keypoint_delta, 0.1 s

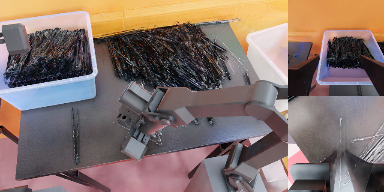R -27 687 301, -36 92 17, 44 0 90, 15. L -357 439 422, -16 66 74, 98 1 20, 86. Camera 708, -1 85 52, 100 1 0

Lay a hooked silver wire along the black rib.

R500505500500500500500500500 L500500500
